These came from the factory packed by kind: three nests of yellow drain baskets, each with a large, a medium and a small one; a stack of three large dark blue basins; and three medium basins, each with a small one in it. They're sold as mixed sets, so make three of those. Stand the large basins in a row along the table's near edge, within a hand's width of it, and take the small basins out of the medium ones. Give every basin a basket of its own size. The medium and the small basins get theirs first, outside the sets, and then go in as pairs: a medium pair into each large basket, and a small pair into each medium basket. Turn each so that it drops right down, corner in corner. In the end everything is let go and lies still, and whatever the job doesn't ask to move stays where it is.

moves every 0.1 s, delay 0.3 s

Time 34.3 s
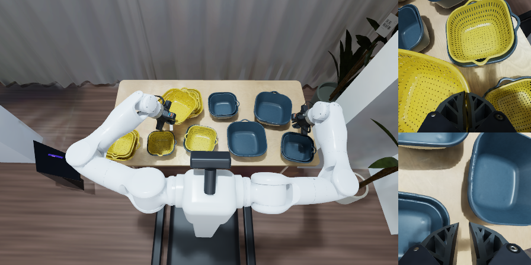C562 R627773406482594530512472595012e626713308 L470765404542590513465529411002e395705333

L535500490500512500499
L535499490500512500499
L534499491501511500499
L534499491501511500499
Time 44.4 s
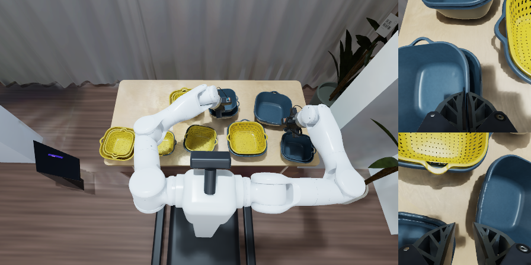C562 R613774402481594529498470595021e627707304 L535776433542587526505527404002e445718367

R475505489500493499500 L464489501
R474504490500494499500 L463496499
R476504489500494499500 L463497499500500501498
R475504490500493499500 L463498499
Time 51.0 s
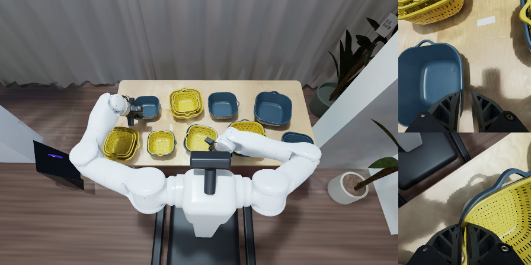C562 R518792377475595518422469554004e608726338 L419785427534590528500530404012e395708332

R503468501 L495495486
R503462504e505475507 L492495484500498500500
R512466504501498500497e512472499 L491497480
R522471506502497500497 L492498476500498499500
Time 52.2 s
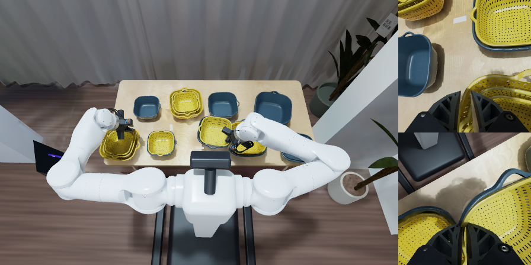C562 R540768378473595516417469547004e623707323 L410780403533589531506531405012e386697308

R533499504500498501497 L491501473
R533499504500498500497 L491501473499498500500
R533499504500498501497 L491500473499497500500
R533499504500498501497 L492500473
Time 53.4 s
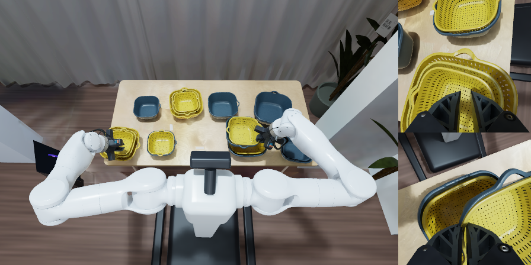C562 R577768380471595512412469537004e629697300 L401780377531589534512531406012e388682288

R508499501 L497500490
R507499501 L497500491
R506500501 L497500492
R505500501500499501497 L497500492
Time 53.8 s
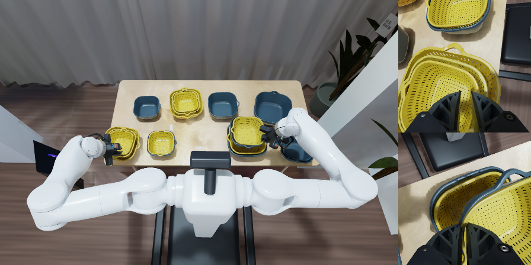C562 R581768380471595512412469536004e629696298 L399780372531589533513531406012e389679285

R505500500 L497500492
R503499500 L498500494
L498500497
hold
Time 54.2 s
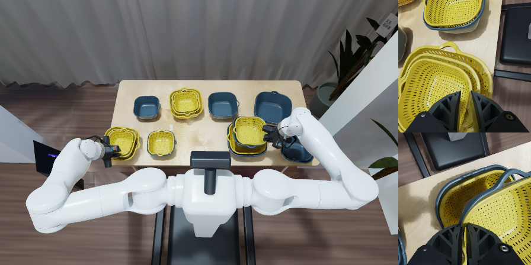C562 R584768380471595511412469535004e629696298 L399780369531589533514531406012e390678283

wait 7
R500510500 L504509504499499500500
R500520500 L507519507
R499526499 L510519508
R499526499 L507515505
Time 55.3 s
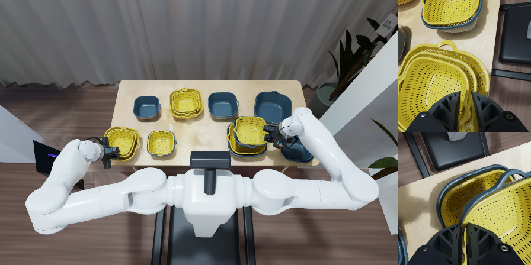C562 R584768381470595512412468535004e629696297 L398781369530589533514530406012e390678283

R499526498 L505510504
R500526498 L504508503
R500522498 L503505503499500500488
R500519498 L502502502499500500488
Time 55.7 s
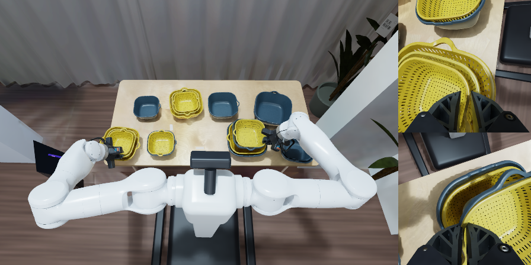C562 R584778381470595512412468535004e629697299 L400787371530589533515530406012e388681287

R499514499 L502500501
R499511499
R500506499500500500514 L501485501
R500503499500500500508 L501470501
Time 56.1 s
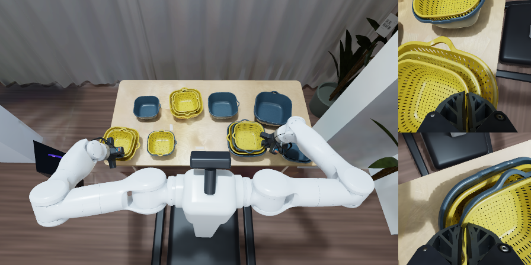C562 R584786381470595512412468535004e628698301 L401789371530590532515529405002e388682288

R500501499500500500505 L500473504
R504491499 L504472511
R508481498499501500500 L509465517501499500499
R513480505499505501505 L511469528502498500499
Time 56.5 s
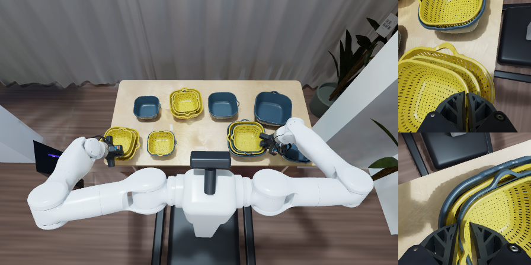C562 R584787381470595512412467535012e628699301 L401783371530590531514528405002e389680286

R515484510499508502505 L514481531
R520491515498512502500 L518491533501499500499e493510520
R521495519498514503500 L518495534502498500499e493512523
R520498520498514504500 L518499532501498499499
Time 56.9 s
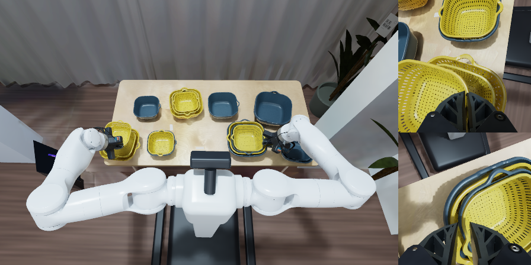C562 R588781381468594511415466540015e629697299 L404772378529590532517528406002e389680286

R520499520497514504500 L518500533
R520500520497515503500 L518499534501499499499
R520500520497515503500 L519498535501498499499
R520499519497515504500 L519498534
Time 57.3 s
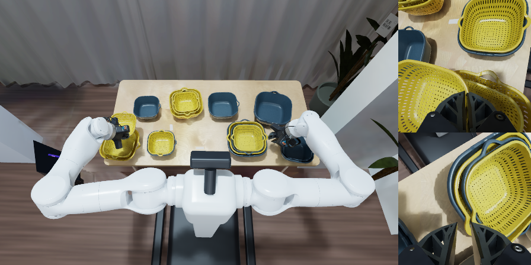C562 R596779388465593515426463557016e628698301 L410770390527590534520529406002e387686294

R520499520498515504500 L519498535501499500499
R520499520497514504500 L519498535501498500499
R520499519497514504500 L520497535
R520499520497515503500 L519497534501499499499
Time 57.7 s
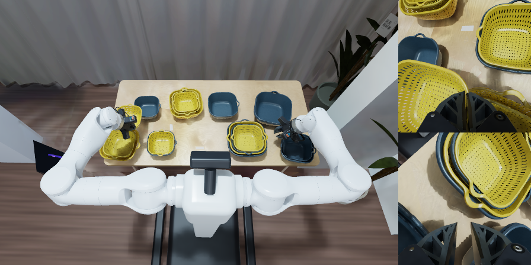C562 R604779395463591519443462573016e628700305 L417771403526590534523529407002e386695305

R520500519497515503500 L519497535501498499499
R516499517498512504500 L520498535501498499499
R514499513498510503500 L518498532
R509500509499506501500 L513498521
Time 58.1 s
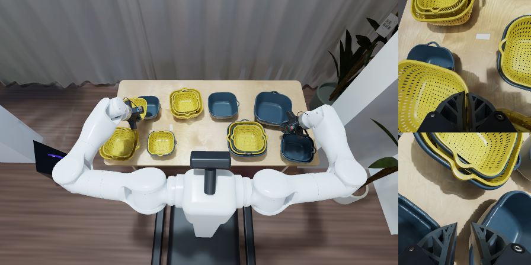C562 R612779403462590523463463585016e627702310 L423771416524590535526529408002e389703317

R507500507499505501500 L510503516501499499499
R507500507498506502500 L508507515
R506500507499505501500 L508507513
R505500506499504501500 L507505511501499500499
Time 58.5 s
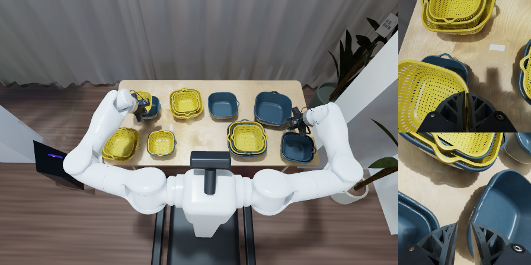C562 R618778407462589526475463590016e626703314 L429771426524590536528529408002e393708327

R504500505499503501500e498507504 L505504510e506510508
R503500504499503500500e498506503 L505504508e506509507
R502501503499503501500 L506504506
R503501502 L505504506
